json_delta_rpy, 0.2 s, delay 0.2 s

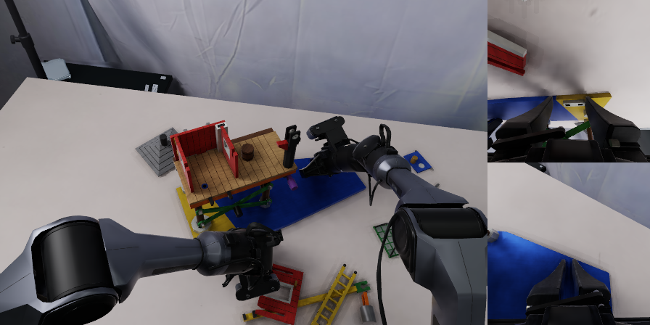R 561 -141 22, 50 38 -78, 61 -79 1, 11. L 314 16 24, 45 22 -87, -42 91 1, 58. Camera -16 -55 734, 60 10 -79, 16 -99 0

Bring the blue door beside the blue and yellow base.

{"right": {"position": {"x": -2.6, "y": -3.4, "z": 6.1}, "rotation": {"roll": -0.1, "pitch": 0.8, "yaw": 0.3}}, "left": {"position": {"x": -7.8, "y": -2.7, "z": 17.6}, "rotation": {"roll": -1.2, "pitch": -0.4, "yaw": 0.6}, "grip": 0.59}}
